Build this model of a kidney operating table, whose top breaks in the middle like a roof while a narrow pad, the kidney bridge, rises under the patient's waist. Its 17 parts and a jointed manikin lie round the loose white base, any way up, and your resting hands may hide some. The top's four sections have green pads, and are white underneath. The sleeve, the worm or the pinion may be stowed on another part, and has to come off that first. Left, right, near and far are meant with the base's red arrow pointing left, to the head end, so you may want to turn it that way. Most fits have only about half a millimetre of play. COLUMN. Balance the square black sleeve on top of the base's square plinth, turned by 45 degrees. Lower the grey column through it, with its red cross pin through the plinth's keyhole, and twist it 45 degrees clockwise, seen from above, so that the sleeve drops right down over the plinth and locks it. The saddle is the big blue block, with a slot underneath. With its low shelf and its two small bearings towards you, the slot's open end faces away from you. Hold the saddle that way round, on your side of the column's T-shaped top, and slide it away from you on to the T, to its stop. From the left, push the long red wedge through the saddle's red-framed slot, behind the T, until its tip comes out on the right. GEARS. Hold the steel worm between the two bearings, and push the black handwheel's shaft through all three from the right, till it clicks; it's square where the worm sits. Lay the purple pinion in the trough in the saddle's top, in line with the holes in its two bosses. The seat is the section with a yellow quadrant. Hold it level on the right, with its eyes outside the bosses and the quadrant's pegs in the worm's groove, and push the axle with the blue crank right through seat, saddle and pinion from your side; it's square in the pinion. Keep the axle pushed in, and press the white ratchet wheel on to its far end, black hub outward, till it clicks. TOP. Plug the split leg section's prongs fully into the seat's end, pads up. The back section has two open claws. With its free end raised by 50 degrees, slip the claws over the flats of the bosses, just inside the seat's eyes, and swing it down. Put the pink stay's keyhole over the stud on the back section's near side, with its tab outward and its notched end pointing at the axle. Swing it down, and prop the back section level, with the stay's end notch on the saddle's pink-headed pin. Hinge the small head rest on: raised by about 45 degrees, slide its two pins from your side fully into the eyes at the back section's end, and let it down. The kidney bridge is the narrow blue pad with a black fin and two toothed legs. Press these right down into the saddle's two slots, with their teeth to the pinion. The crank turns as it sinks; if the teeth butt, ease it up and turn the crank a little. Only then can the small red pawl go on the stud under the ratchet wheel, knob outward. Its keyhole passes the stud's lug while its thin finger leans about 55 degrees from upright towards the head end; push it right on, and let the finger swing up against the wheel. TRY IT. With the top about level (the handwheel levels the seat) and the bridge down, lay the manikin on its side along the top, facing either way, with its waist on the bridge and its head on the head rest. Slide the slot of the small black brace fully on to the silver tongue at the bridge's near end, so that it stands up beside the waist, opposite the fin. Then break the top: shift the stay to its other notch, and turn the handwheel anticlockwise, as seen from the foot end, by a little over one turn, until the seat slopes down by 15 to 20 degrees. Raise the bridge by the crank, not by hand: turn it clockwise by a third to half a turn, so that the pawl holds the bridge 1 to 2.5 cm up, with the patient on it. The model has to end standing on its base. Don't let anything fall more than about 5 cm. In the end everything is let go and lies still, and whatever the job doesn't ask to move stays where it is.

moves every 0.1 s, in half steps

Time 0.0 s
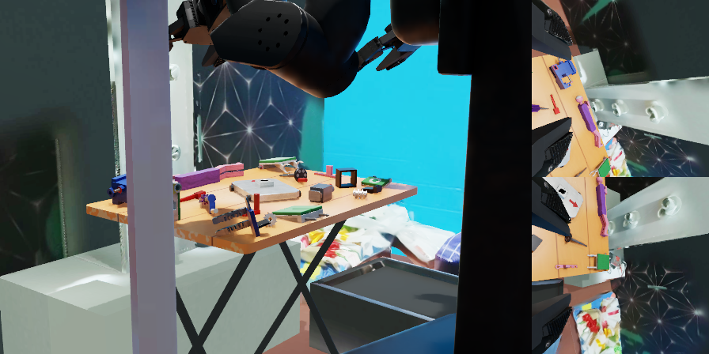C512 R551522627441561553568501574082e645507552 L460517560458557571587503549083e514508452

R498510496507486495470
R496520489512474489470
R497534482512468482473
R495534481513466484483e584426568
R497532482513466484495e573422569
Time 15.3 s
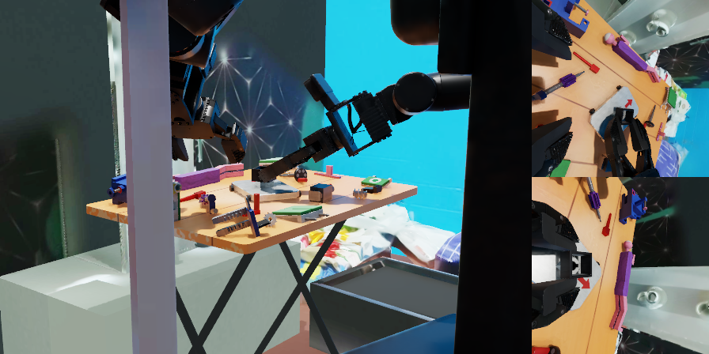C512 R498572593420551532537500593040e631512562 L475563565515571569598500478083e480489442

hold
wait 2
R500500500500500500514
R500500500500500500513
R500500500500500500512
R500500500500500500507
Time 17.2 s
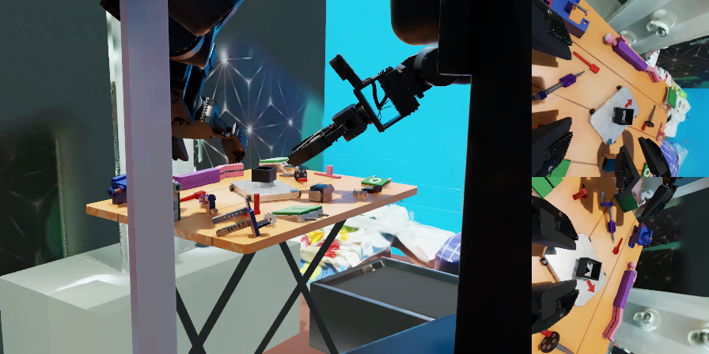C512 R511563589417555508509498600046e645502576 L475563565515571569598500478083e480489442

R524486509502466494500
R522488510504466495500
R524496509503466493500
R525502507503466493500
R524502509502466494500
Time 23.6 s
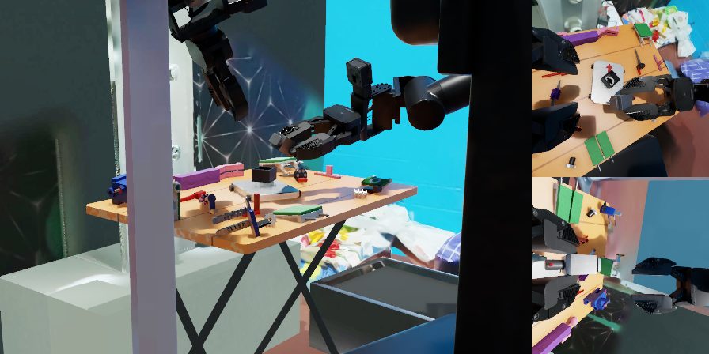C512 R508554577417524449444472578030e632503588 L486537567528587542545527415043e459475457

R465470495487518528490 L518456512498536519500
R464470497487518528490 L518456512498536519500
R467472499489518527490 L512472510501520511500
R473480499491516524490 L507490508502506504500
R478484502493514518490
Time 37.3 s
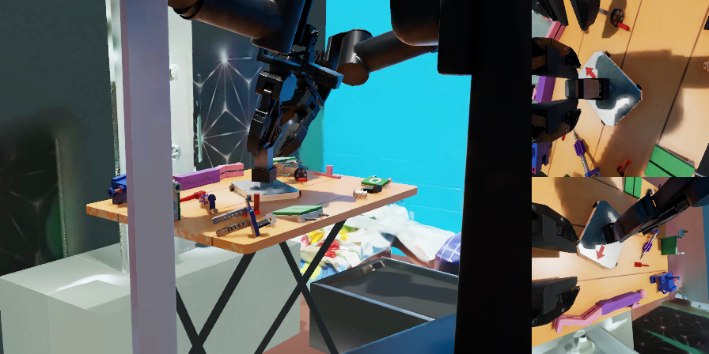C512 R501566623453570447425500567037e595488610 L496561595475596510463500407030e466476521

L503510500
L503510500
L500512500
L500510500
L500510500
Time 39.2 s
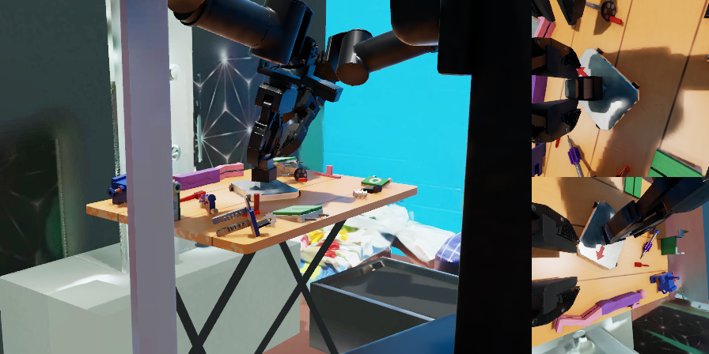C512 R501566623453570447425500567037e595488610 L496567595476596512456500410030e466477521

L500500503502536501490
L500500503502536501490
L500500503502536501490
L500500503502536501490
L500500503502536501490
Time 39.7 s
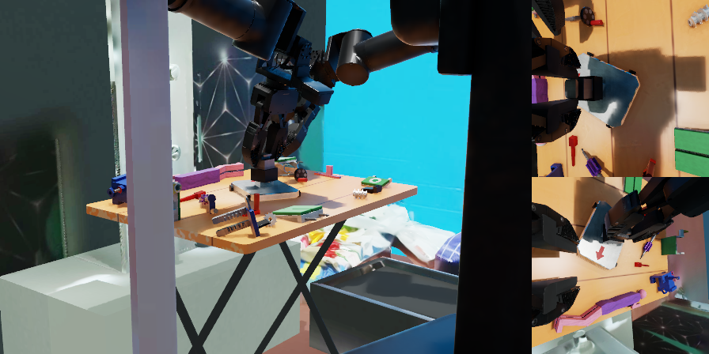C512 R501566623453570447425500567037e595488610 L497567596481596520429501429030e462472520

L500500503500536500490
L500500503500536500490
L500500503500536500490
L502500501500538500490
L500500503500538500490
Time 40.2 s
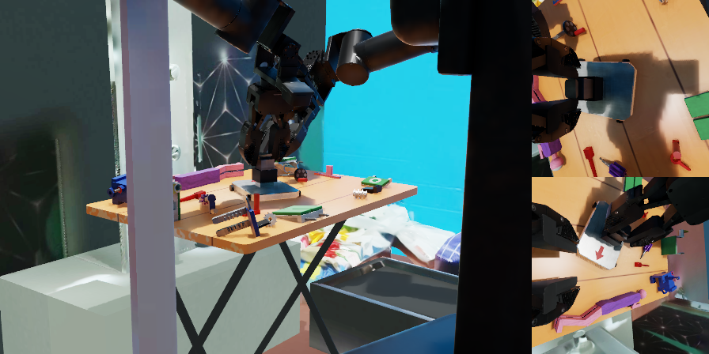C512 R501566623453570447425500567037e595488610 L498567597489596525410502456030e460466520

L499500502500520500490
hold
hold
hold
L498500499500500503514
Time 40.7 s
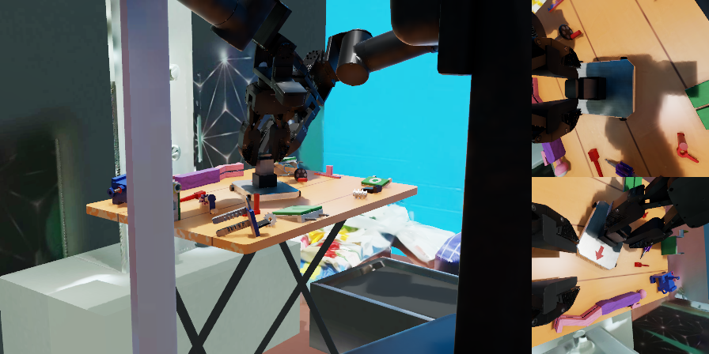C512 R501566623453570447425500567037e595488610 L498567597491596526408502461030e459464521

L498500499500500503514
L498500499500500500512
L500500500500500500506
L500500500
hold
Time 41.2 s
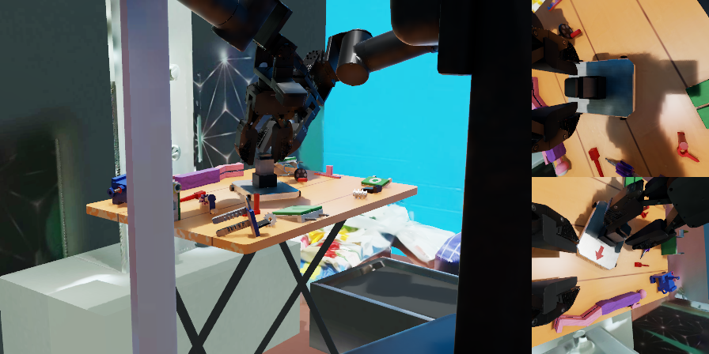C512 R501566623453570447425500567037e595488610 L498567597490596526408501461042e459464521

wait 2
L503474493
L507448485
L506448492498512499500
L501464498498522499500
L497482500496530502500
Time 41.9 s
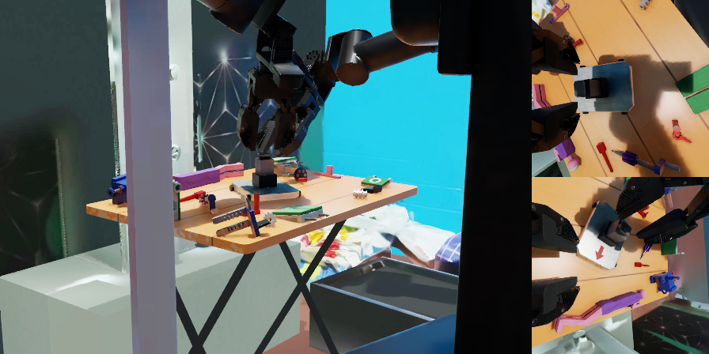C512 R501566623453570447425500567037e595488610 L499559594492596525405500469043e457459520

L494494501495534503500
L496496502495536503500
L495496503495536503500
L495496503495536503500
L494496501493536505500
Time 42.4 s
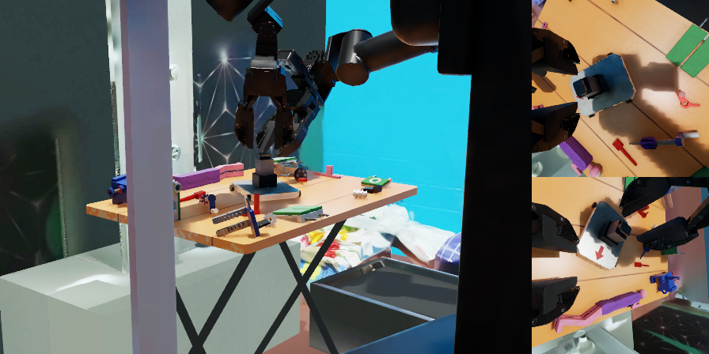C512 R501566623453570447425500567037e595488610 L499559594498598522400497504043e459452526

L494496501493536505500
L496496502495538503500
L494496501495538503500
L494496501493536505500
L494496501493536505500
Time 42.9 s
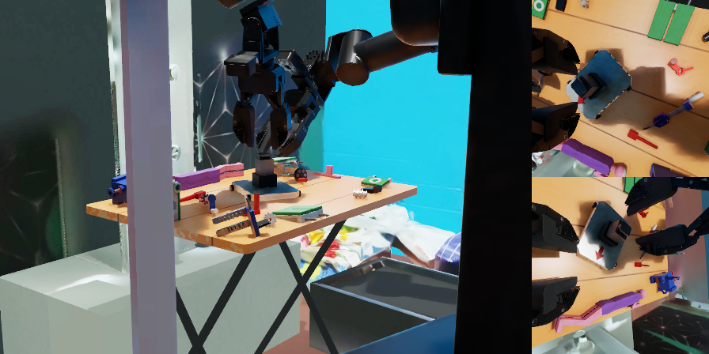C512 R501566623453570447425500567037e595488610 L498558594502599517406496534043e462447531

L496496502495536503500e513490516
L494496501495536503500e510492513
L499496502495536503500
L499496502495538503500
L497496497492538504500
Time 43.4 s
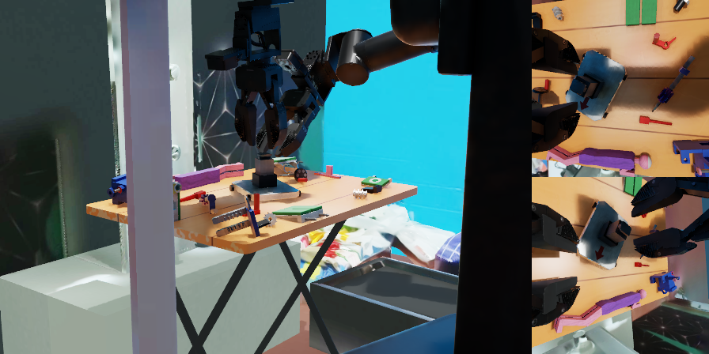C512 R501566623453570447425500567037e595488610 L498558594504599510422496563043e465443535

L496496499493536505500
L497496500495536503500e508488509
L497498497495538503500e506492505
L498500499495536503500
L498498499493536502500
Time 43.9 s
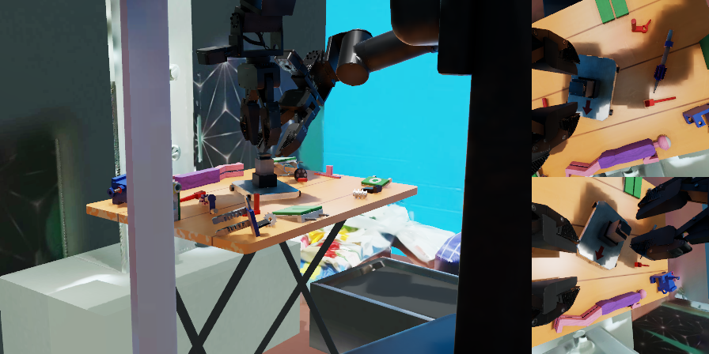C512 R501566623453570447425500567037e595488610 L498558593504600503450499587043e468439538

L496498499495538503500
L494498498497522503500
L498498496499506502500e498504499
L500498497e495508496
hold
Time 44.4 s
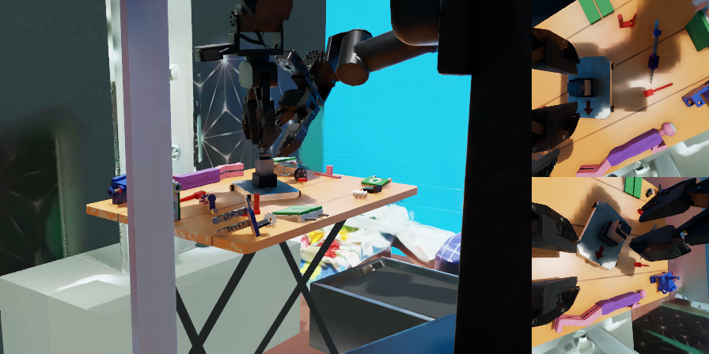C512 R501566623453570447425500567037e595488610 L497557593502600501462500592043e469438539

hold
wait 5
L502516501499500502500
L502530501497498503500
L503532500
L501528498
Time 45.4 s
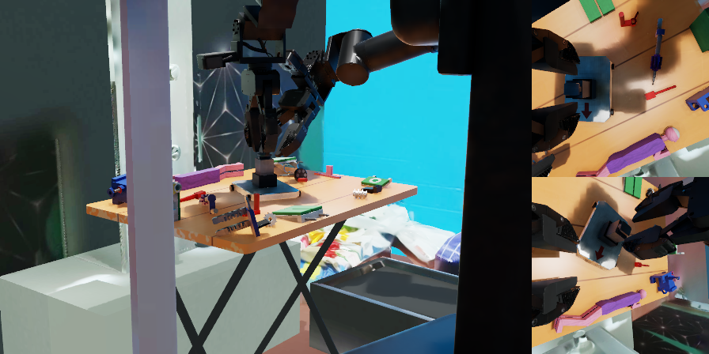C512 R501566623453570447425500567037e595488610 L498562593501600500461501592043e471441540

L499522502e497536495
L500518500e493536492
L503512500
L502510501
L499512502
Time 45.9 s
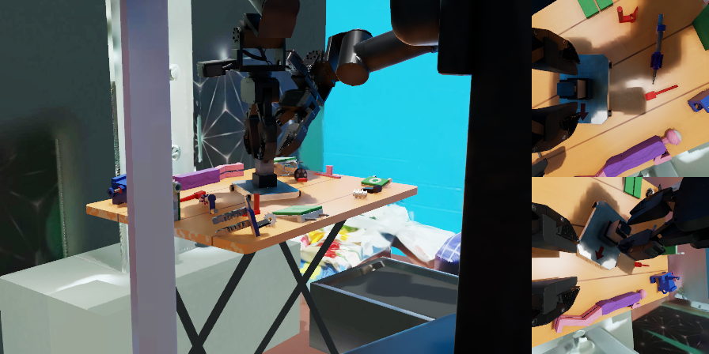C512 R501566623453570447425500567037e595488610 L497565593501600500461501592043e470447540

L502514501
L502514501e498528493
L499510502500500503460e498524493
L503504500500500500460
L504500501500500500466
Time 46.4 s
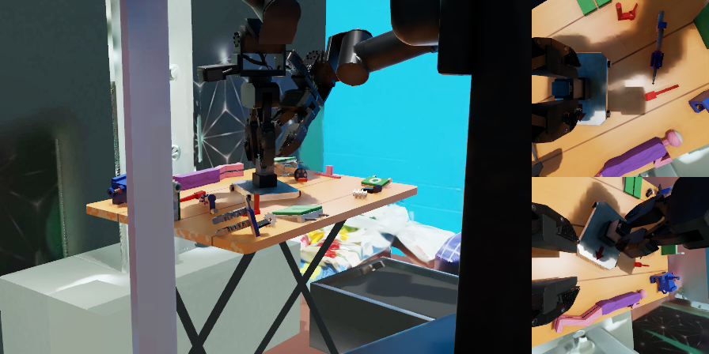C512 R501566623453570447425500567037e595488610 L497567593500600499461501592030e470450539

L502500501500500500470
L502500501501500498470
L503500503501500498470
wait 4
L503490500500496500490
L503480500500490500490
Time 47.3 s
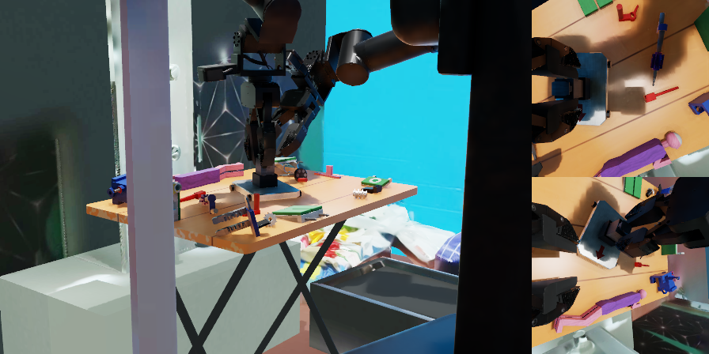C512 R501566623453570447425500567037e595488610 L498567592501600499459501591030e470451538

L506482499500476500490
L502488504503466500490
L504494501501462498490
L507496498500460500490e503546490
L507496501501460498490e505546491
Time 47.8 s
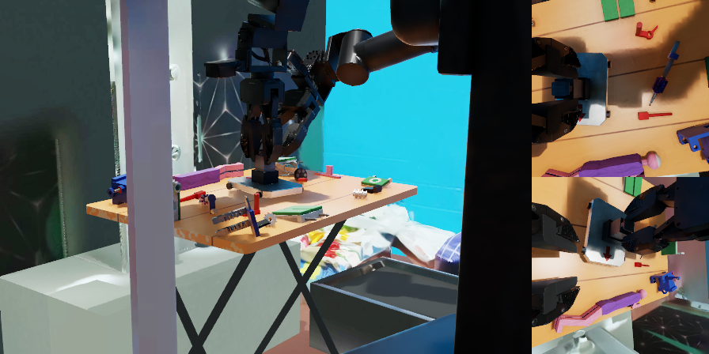C512 R501566623453570447425500567037e595488610 L498565592499600500436500577030e470456537

L513496500501460496490
L508496499500462497490
L508496499500462497490
L511496499500460497490
L514496498500460497490e504514498
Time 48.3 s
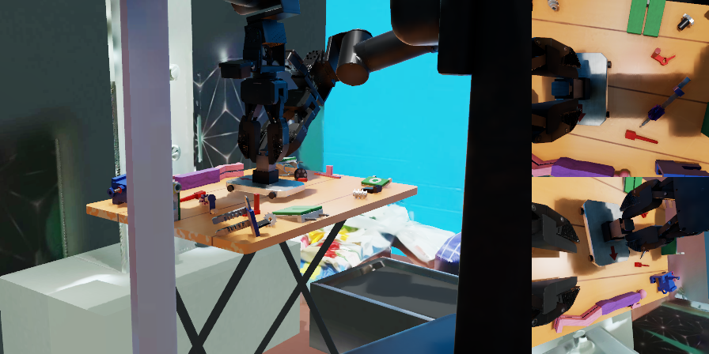C512 R501566623453570447425500567037e595488610 L499565591500600500412500547030e472468534

L514498498501460496490e498498499
L506496499501462498490
L494498501499460502490
L507498498498460499490
L513496500500462497490e485502483
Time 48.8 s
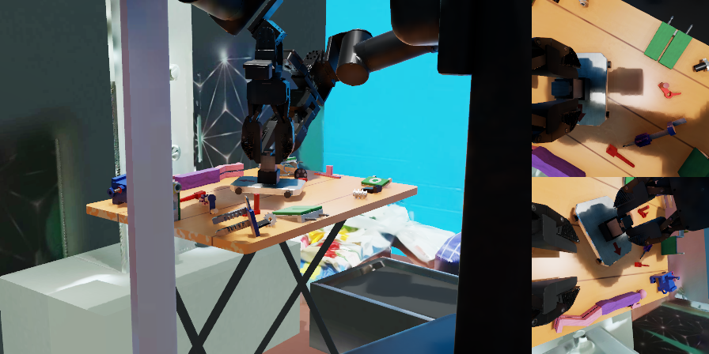C512 R501566623453570447425500567037e595488610 L501565590500600500402500518030e471471532

L507498498501462498490e481502479
L503496497500462500490
L504498498500462500490
L510498498500464497490
L513496500501462498490
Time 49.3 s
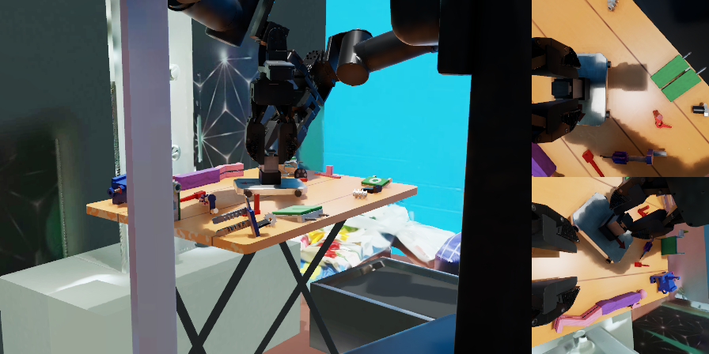C512 R501566623453570447425500567037e595488610 L503566590500600500401500483030e468474526

L510496500501462498490
L511496499501462498490
L509494502501462498490
L509496502501462498490
L510496503501462498490
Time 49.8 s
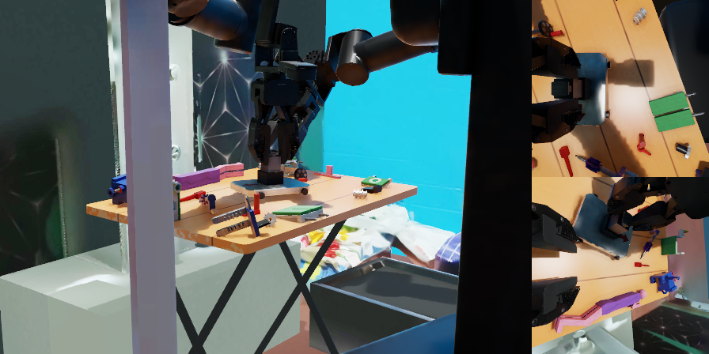C512 R501566623453570447425500567037e595488610 L504566589499600500415499447030e467480519

L510496500501464498490
L509494502501464498490
L509494502501462498490
L509494505501462498490
L507496503501462498490
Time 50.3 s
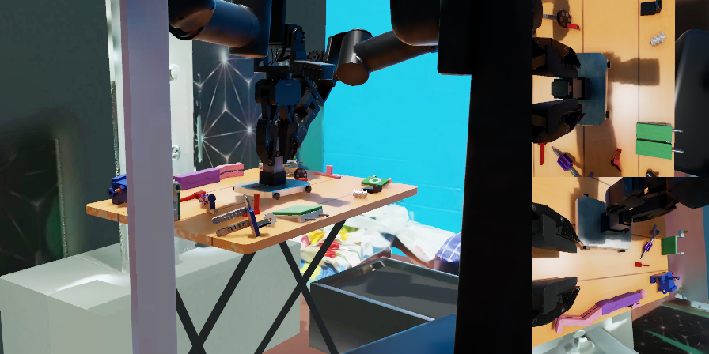C512 R501566623453570447425500567037e595488610 L506566589500600500438500421030e468486514

L506496505503462500490
L506494505503464500490
L506494505501464498490e507508498
L508494506501462498490e507506503
L509494505502464501490
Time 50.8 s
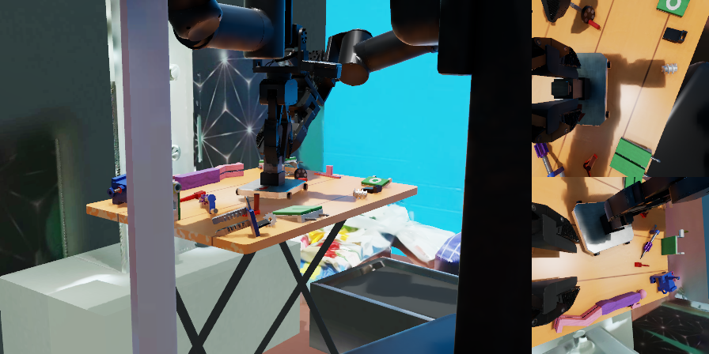C512 R501566623453570447425500567037e595488610 L506566589500600500469500405030e471489512

L509494505502464501490
L511496506503464500490
L508494509503464500490
L507494508503464500490e510500516
L507494508503464500490e509496520
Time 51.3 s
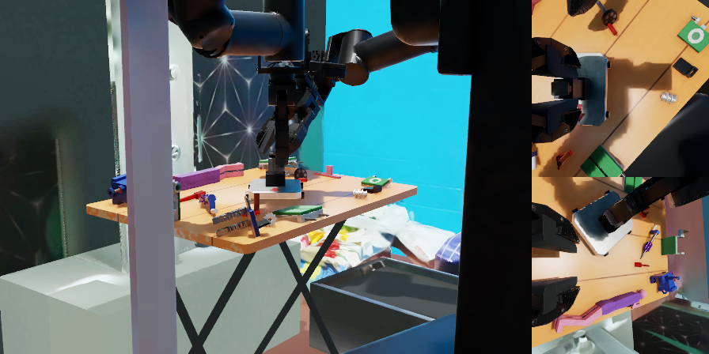C512 R501566623453570447425500567037e595488610 L508566589500600500503500400030e475493514

L504492508502464501490
L505492509502464501490
L505500507502466501490
L503504505502468501490e511496522
L502506507503482500490e501488518
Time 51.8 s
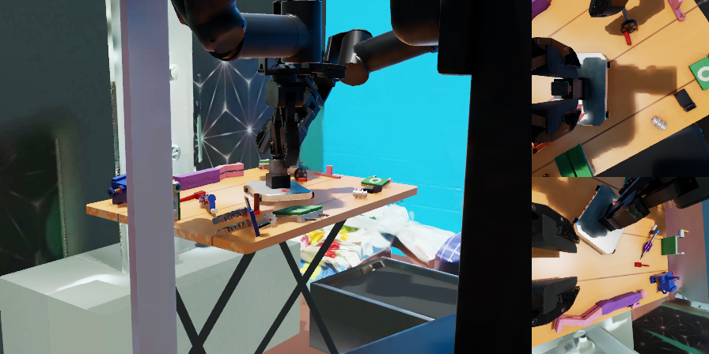C512 R501566623453570447425500567037e595488610 L509567589500600500533500405030e479494517

L499506507
L497504507
L496502505
L497500503
L497500503
L497500503
L497500503
L497500503
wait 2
L497500503499502502514
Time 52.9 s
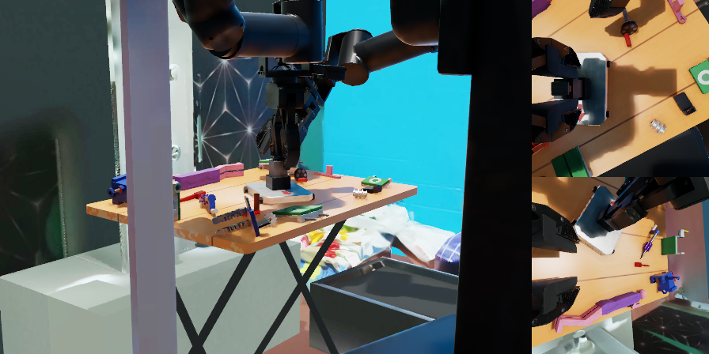C512 R501566623453570447425500567037e595488610 L509567590500600500533500406030e479493518

L497500503499502502513
L499500502500500500512
L500500500500500500506
hold
hold
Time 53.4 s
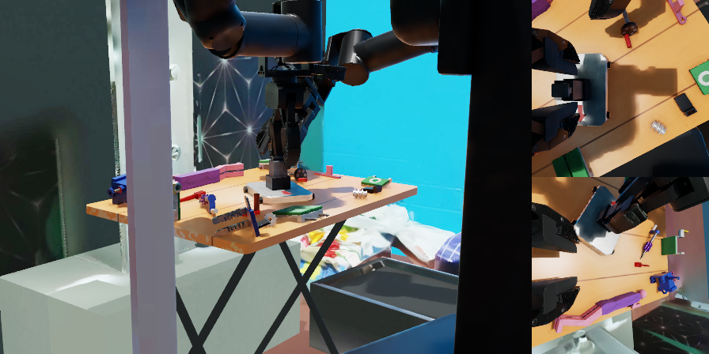C512 R501566623453570447425500567037e595488610 L509567590500600500533500406042e479493519

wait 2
L498476499
L498450499
L473446496503510505512
L448456491504518508512e440452488
L430476482502520510509e434450473
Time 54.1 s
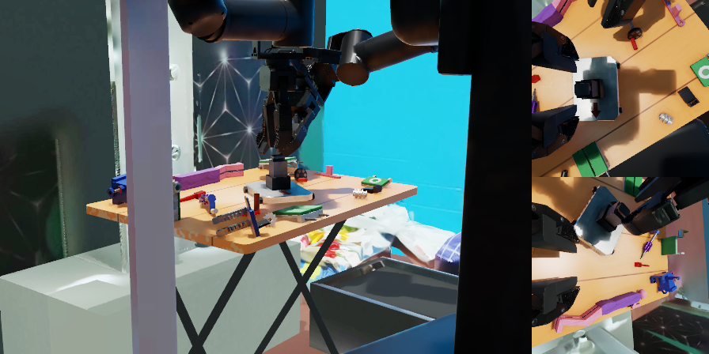C512 R501566623453570447425500567037e595488610 L505559589498600501527501404051e472487518

L424482485505522509500
L431492480504522508500
L431494480502520510500
L427496482502522510500
L430498482504522508500e460464457
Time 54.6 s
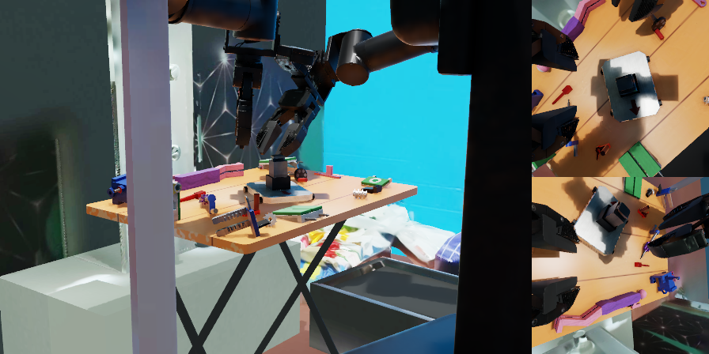C512 R501566623453570447425500567037e595488610 L486556584490599506505507400053e460479506

L429498479504520508500e463462457
L428498481502522510500
L431500480502520510500
L429500479502520510500
L427500480502522510500
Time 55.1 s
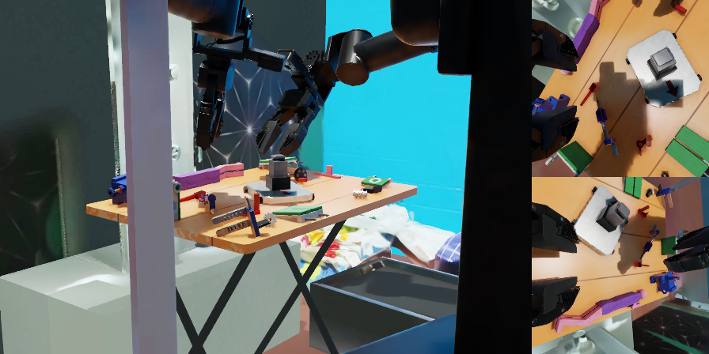C512 R501566623453570447425500567037e595488610 L471556581485598511487509401053e453471496

L425498481502520510500
L425498481502520510500
L425500481502522510500
L427500480502520510500
L427502480502520510500
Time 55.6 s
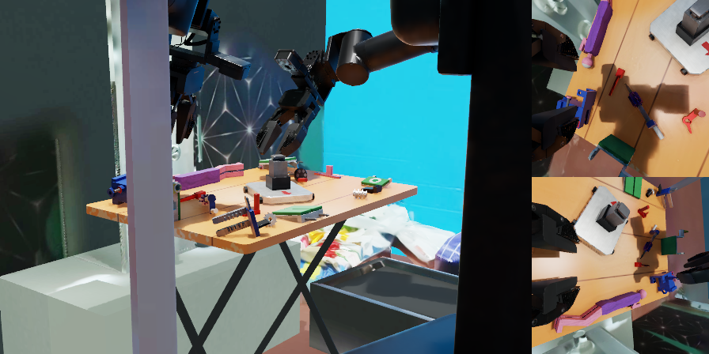C512 R501566623453570447425500567037e595488610 L452556576481596518465511407053e449464486

L428506481502520510500
L431508480502518510500
L457504486501510506500
L466506488499508504500
L469510493502510504500
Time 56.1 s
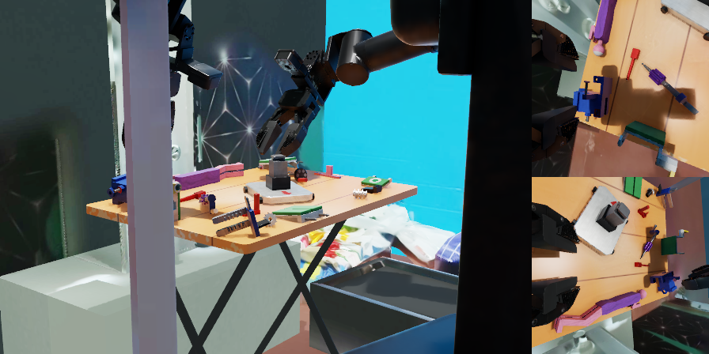C512 R501566623453570447425500567037e595488610 L441558573479595522454510412053e448461482

L463510488501508506500
L470508489499508504500
L477506494500506503500
L479506494500504503500
L483506492
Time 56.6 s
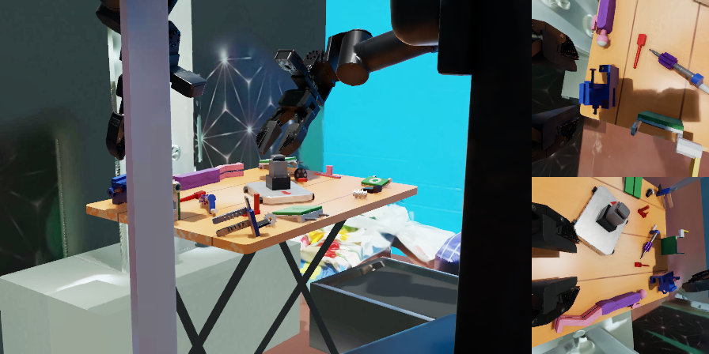C512 R501566623453570447425500567037e595488610 L435560572477594524448509415053e447460481

L485504493500504503500
L484504495
L484504495500504503500
L488502496
L494502495
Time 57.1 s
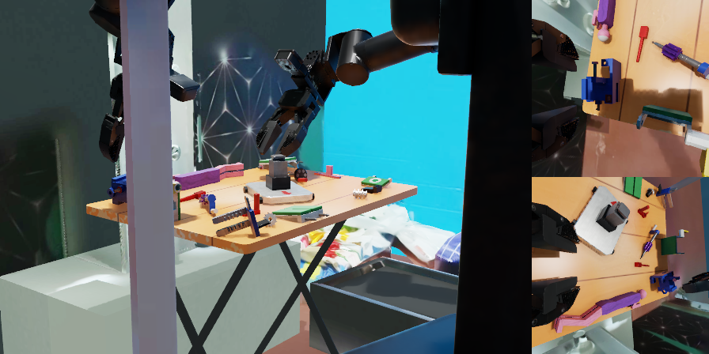C512 R501566623453570447425500567037e595488610 L432561571477594526445509417053e447460480

L497500497
hold
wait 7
L497520503
L496540505
L500534503
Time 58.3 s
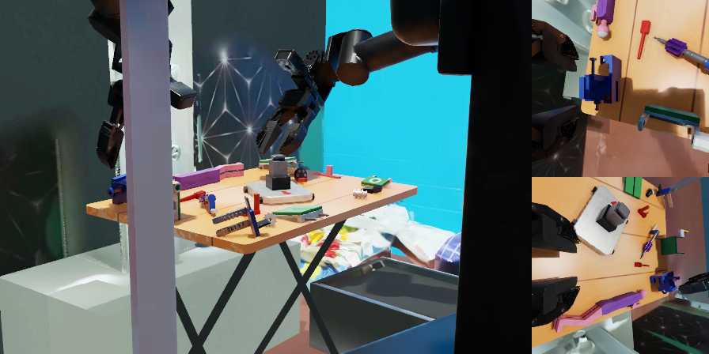C512 R501566623453570447425500567037e595488610 L431565571476594526445509417054e448461482

L502530501
L499528507498502499500
L502528504
L500524503
L500522503
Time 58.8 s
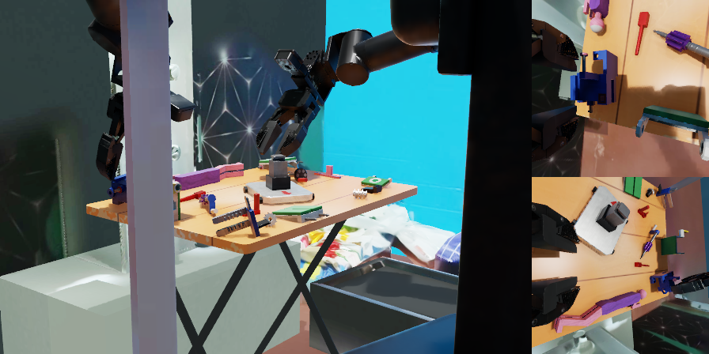C512 R501566623453570447425500567037e595488610 L430570572477594525445508417054e448463485

L500520503
L500512503
L500512503
L500514503
L503516503
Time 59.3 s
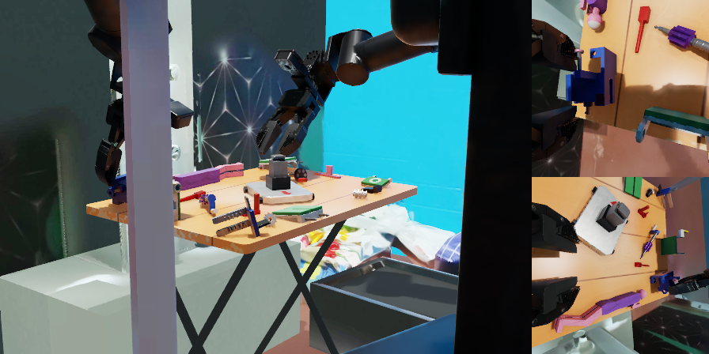C512 R501566623453570447425500567037e595488610 L429573573477594525445508417054e449465487

L502514501
L503510503500500500460
L502506501500500500460
L503504500500500500460
L503504500500500500460
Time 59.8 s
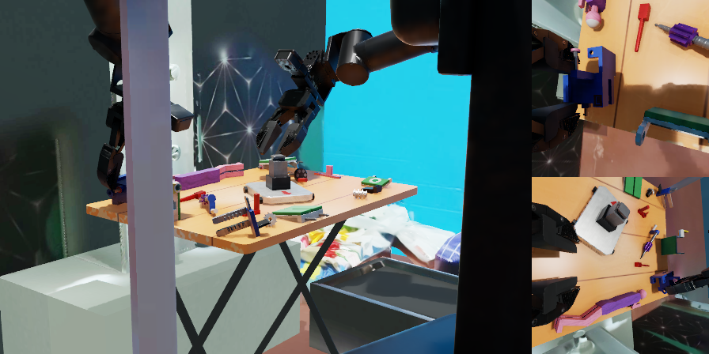C512 R501566623453570447425500567037e595488610 L429574574476594525445508417042e449465488

L503504500500500500460
L503504500500500500460
L503504500
L504504498
L504504498
L504504498
L504504498
L504504498
L504504498
L504504498
R503480487507488498529 L506476499
R504460475515474497529 L506450499
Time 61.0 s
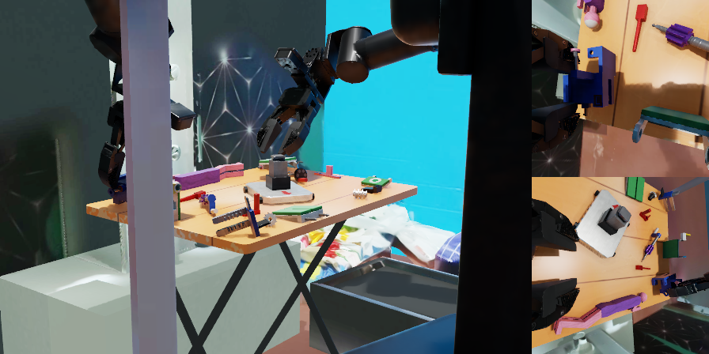C512 R502564622456573447422499563049e596487610 L430572573476594524444507417042e449465486

R498446468520464498523 L522428510509506505490
R499446466520464498510 L542422521517510511490
R501456470517470498500 L559436519516514513490
R502462476514474498500 L561448520517514514490
R502468478511476499500 L557454518517514514490
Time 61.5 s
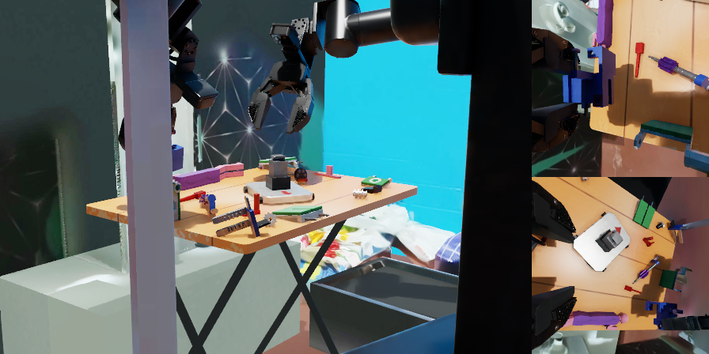C512 R502553615472581449408493539065e597483614 L441556577470587539435511424042e448461477

R501466480513478497500 L564462513516514513490
R502466478513476497500 L564466513516514513490
R500466477511476499500 L561472513514514511490
R502466478513476497500 L561474513514514514490
R502464476514476498500 L566472514516514515490
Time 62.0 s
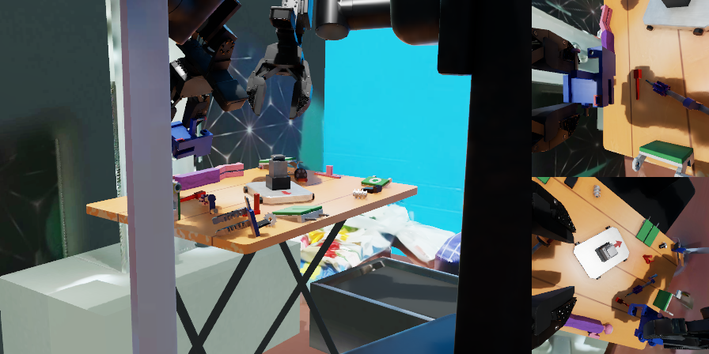C512 R503544610484587454402492519065e596479616 L455548581465576554425512435042e449463474

R499466479513478500500 L565478511514514511490
R502468478513478497500 L564480513515514510490
R503466477513474497500 L564476516517514514490
R499466476511476499500 L564482513516514513490e512530502
R501468480514478498500e486464514 L567482513514514511490e513532503
